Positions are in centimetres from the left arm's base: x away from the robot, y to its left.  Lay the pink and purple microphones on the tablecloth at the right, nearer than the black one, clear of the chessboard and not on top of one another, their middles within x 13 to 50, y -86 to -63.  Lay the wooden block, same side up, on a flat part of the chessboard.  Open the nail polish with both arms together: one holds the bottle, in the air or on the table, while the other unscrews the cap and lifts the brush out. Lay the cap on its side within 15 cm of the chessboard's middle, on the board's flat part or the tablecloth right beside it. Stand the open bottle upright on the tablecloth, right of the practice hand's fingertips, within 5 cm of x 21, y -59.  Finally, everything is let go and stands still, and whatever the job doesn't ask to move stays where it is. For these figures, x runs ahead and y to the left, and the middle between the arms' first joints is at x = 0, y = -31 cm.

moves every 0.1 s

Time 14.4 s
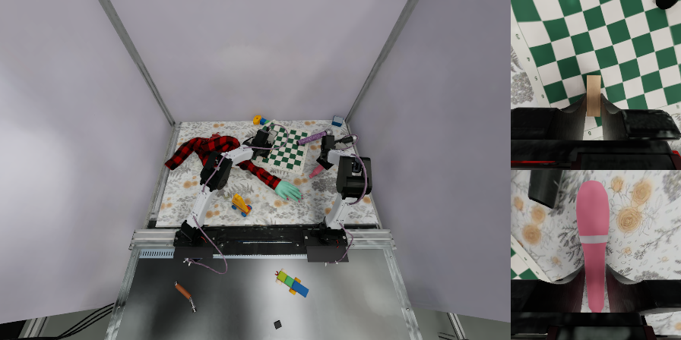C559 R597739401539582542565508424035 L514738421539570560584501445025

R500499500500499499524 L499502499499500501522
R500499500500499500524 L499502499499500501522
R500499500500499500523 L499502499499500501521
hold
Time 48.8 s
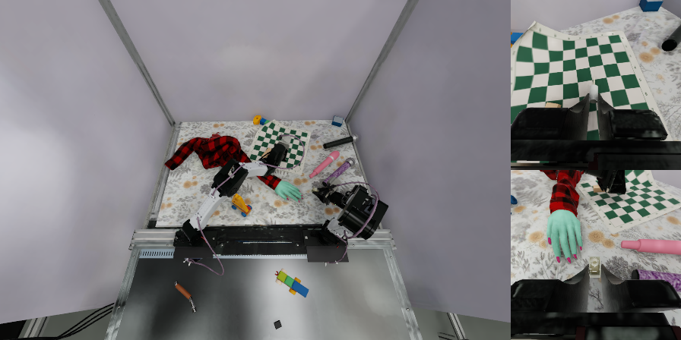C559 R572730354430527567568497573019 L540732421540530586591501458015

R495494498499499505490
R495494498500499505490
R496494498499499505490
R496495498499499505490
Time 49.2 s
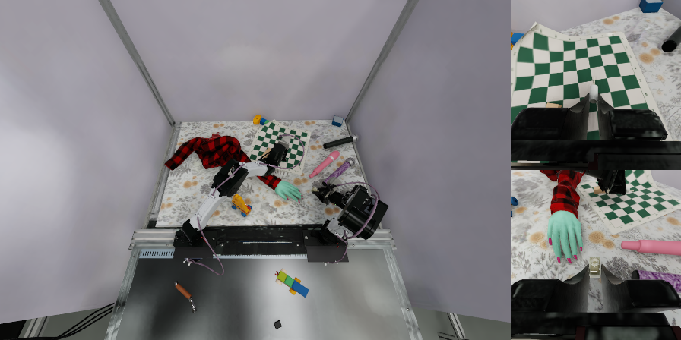C559 R572730354430526567568497573019 L539732422540530587591501458015

R496495498499499504490
R497495499499499504490
R497495499500499504490
R497496500500499504490 L500502500
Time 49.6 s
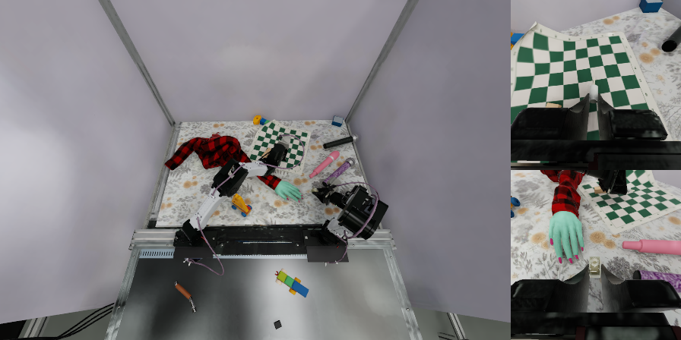C559 R572730353430526566568498573019 L539732422540530587591501458015

R498497500500499504490 L500503500
R498501500499500504490 L501506501
R498504500500500503490 L501508501
R499506500 L502509502
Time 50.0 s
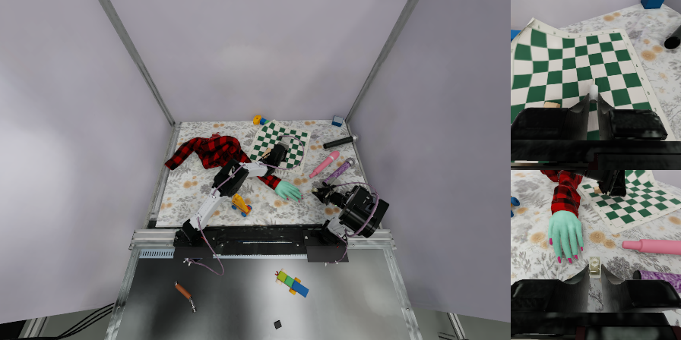C559 R572730354430525566568497573019 L539735421540531586591501458015

R497510499 L502508503
R496513497499500504490 L503505504
R496514497499499503490 L504502504
R497512498499500503490 L504497505
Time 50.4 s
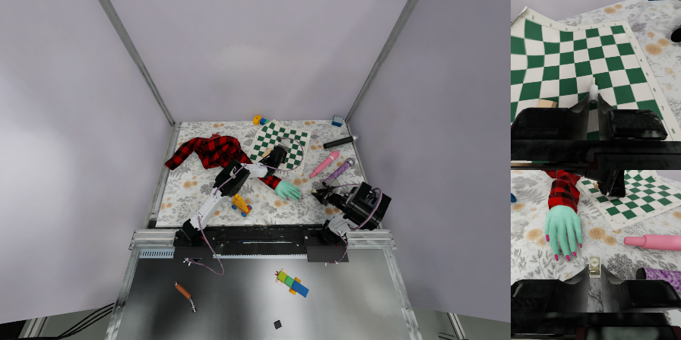C559 R572735354429525566568499573019 L539738421540532586591502458015

R497510498 L504497504
R497507498 L503497504
R497505498 L503497504
R497505497 L503497503
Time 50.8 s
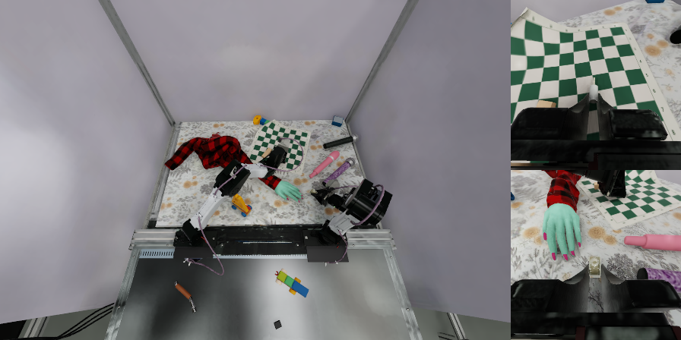C559 R572736354429523567568497573019 L539738422540531586591501458015

R497505496497500502490 L503497503
R497505495497500502490 L503497503
R497505495496500502490 L502497503
R497505495496500502490 L502497503
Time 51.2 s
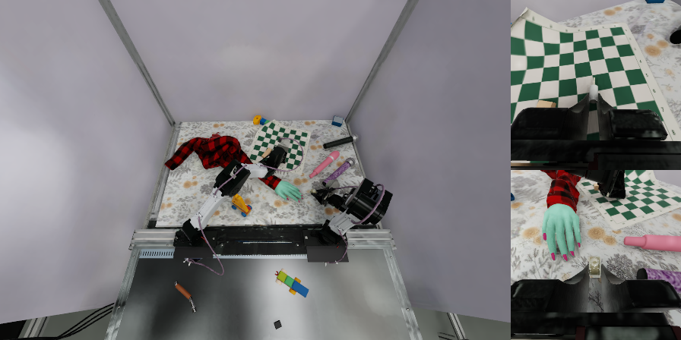C559 R572736354429522567568496573019 L539738422540531586591501458015

R497505495496500502490 L503497503
R497505495496500502490 L503497503
R497505495496500502490 L503497503
R497505495496500502490 L503497503
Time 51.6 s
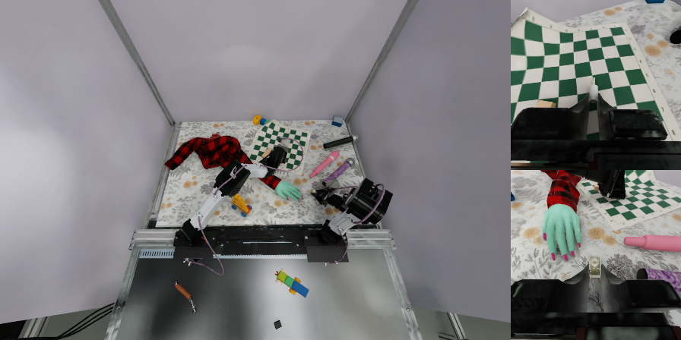C559 R572736354429522567568496574019 L539738422540531586591501458015

R497505495496500502490 L502497503
R497505495496500502490 L502497503
R498505495495500501490 L501497502
R498505496495501501490 L501497502
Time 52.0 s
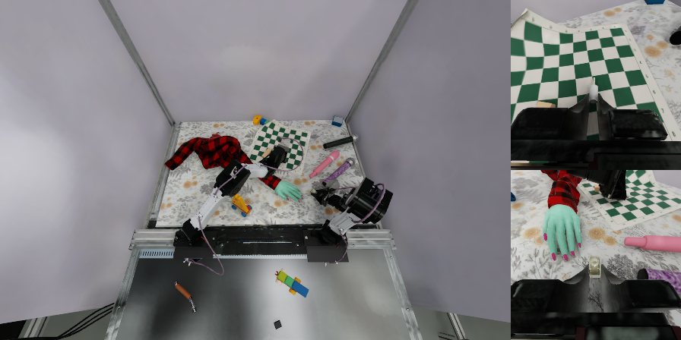C559 R572736354429521567568496574019 L540738422540530587591501458015

R498505496495501501490 L501497501
R498505496495501501490 L501497501
R498505496495500501490 L501497501
R498505496496500500490 L501497501
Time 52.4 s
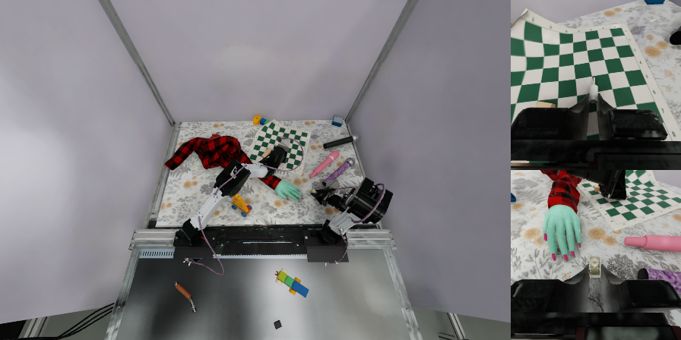C559 R572736354429521567568497574019 L540738422540530587591501458015

R498505496496500500490 L501497501
R498505496496500501490 L501497501
R498505496495500501490 L501497501
R498505496495500501490 L501497501
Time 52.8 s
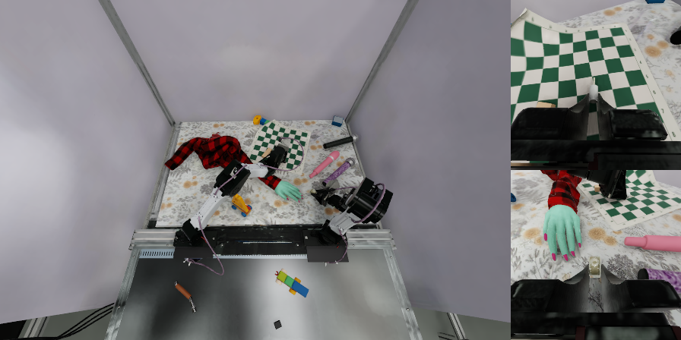C559 R572736354428521567568497574019 L540738422540531586591501458015

R498505496495501501490 L501497501
R498505496496501500490 L500498501
R498505496496500500490 L501498501
R498505496496500500490 L501498501
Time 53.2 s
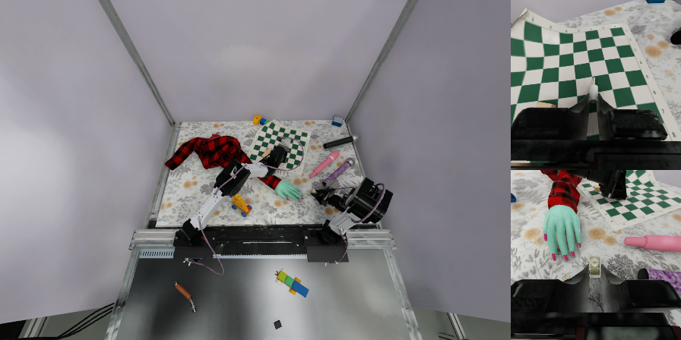C559 R572736354429521567568497574019 L540738423540531586591501458015

R498505496496500500530 L501498500501500499518
R498505496495500500530 L501497500501500499518
R498505496495500500528 L501497500501500499517
R498505496496500501500 L501498500
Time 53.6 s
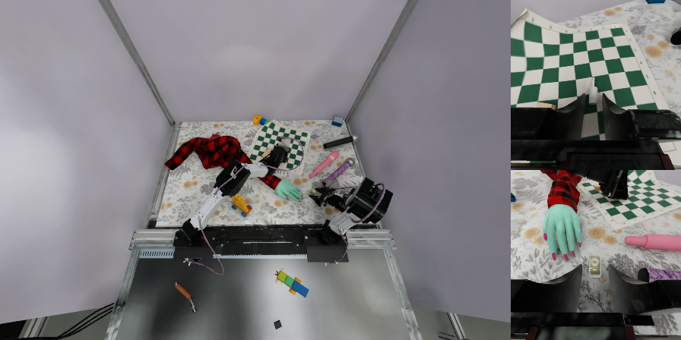C559 R572736354429522567568497573047 L540738423540531586591501458031

R498504496496500500500 L501498500
R498504496496500500500 L501498500
R498503496496500500500 L501497500
R498500497497500500500 L501494500
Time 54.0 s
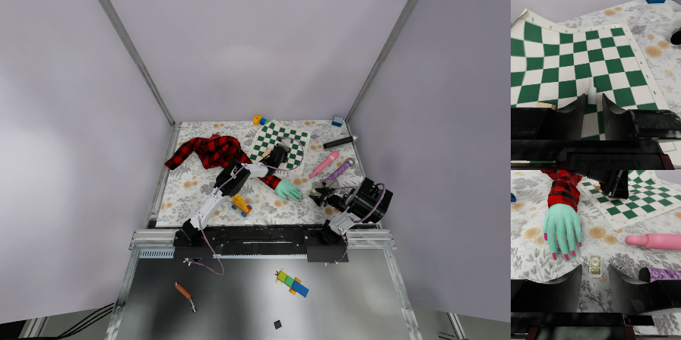C559 R571736354429522566568498573047 L540738423540531586591501458031

R498496497497500500500 L501490500
R499485497 L499478498500500499510
R499476497497500500500 L498466497500500499510
R501459500497500501513 L493445491500500499521
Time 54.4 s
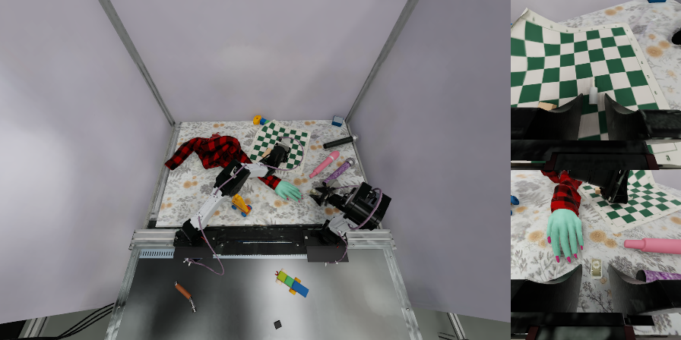C559 R571731354429522567568496573049 L539738423539532586591502458042

R503447502496500501513 L489424485501500499515
R504441502494500502510 L484406479502500498511
R503440500492500504500 L482400476503500497500
R499454497490500506500 L484421477502500497500
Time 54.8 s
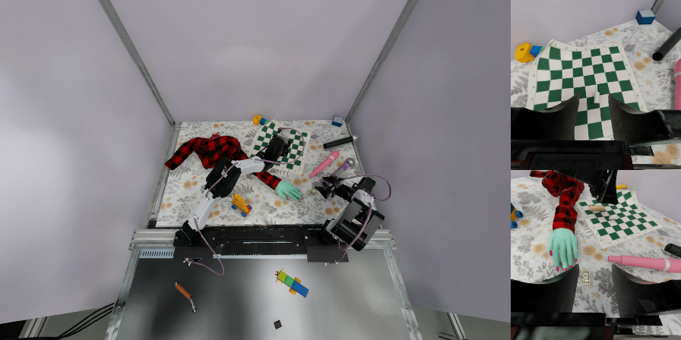C559 R575712358430522568567490573060 L536714419540530587591501458055

R497467494490500507500 L486448479
R495484492491500506500 L491481483
R496492493493501504500 L493501485496500503500
R497496495495501502500 L495504487497500503500
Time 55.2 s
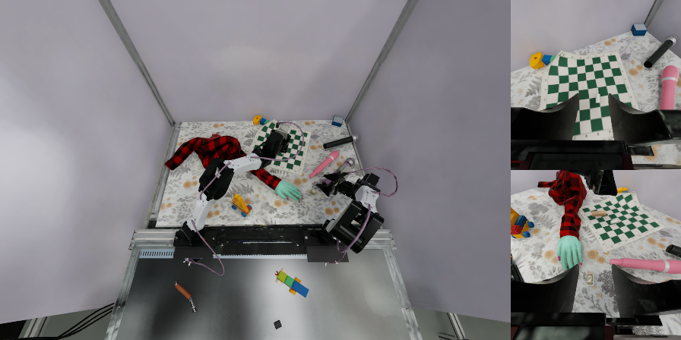C559 R574707357428522566567497574060 L534706417540529587591501458055

R499497497497500501500 L497499489
R499498497497500501500 L498494490
R500499498496501501500 L499493491
R500498499 L499493491
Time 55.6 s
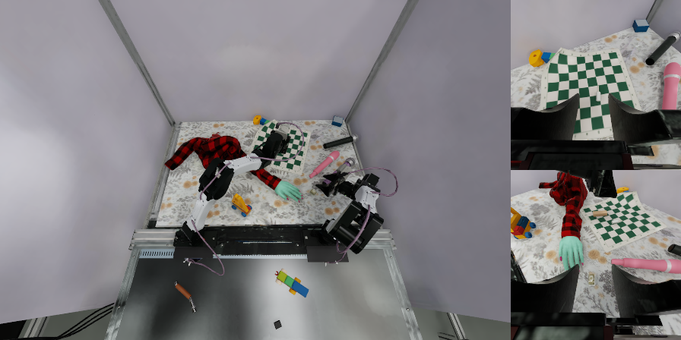C559 R574707357428522566567499574060 L533707417539531587591501458055

R501498499 L499493491
R501498499 L499492491
L499493491
L499493491
L499492491
L499493491
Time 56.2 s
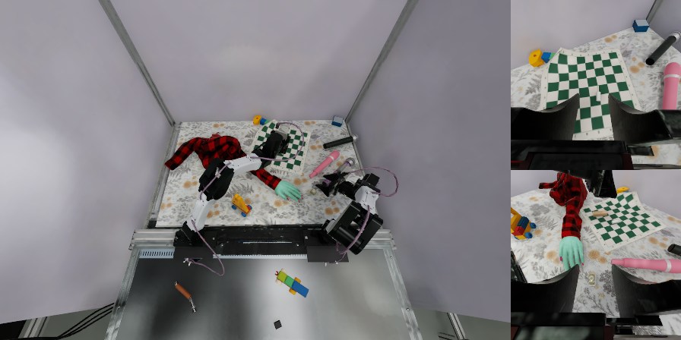C559 R574706356428522566568499574060 L533707417539531587591501458055

L499492491
L499492491
L499492491
L499492491
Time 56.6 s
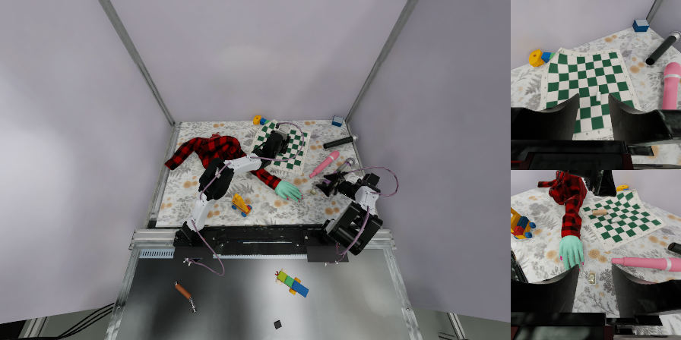C559 R574706356429524566568500573060 L533707417539531587591501458055

L499492491
L498491492
L498488495
L500487497
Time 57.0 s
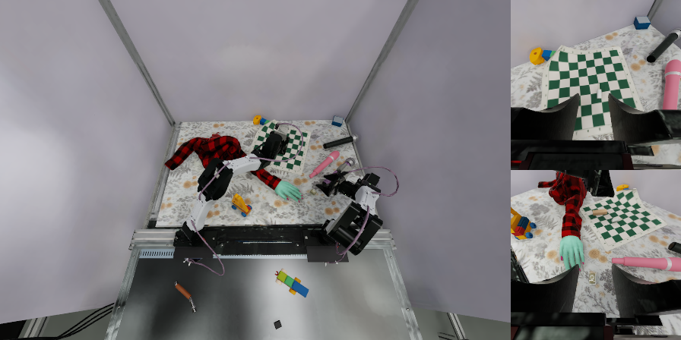C559 R574706356429524566568500573060 L532707416539532586591502458055

L501491498
L501494498
L501495498
L501495498
L501495498
L501495498
L501495498
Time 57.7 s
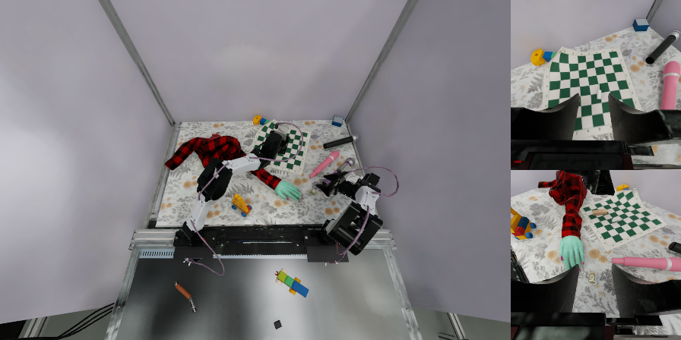C559 R574706356429524566568500573060 L532706416539531587591501458055

L501496498
L501499499
hold
hold
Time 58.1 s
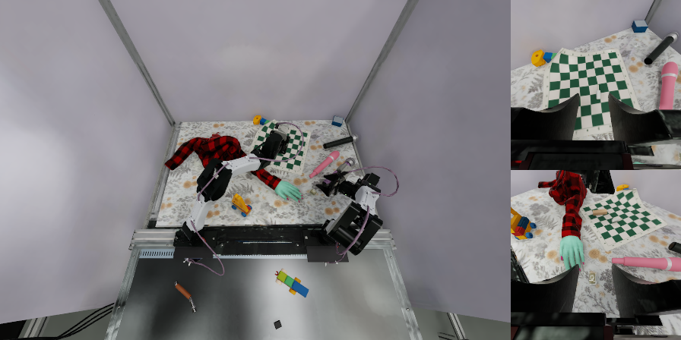C559 R574706356429524566568500573060 L532705415539531587591501458055

hold
hold
hold
hold
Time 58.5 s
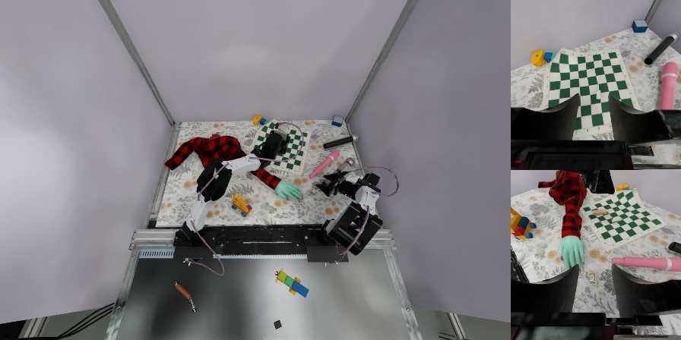C559 R574706356429524566568500573060 L532705415539531587591501458055

done
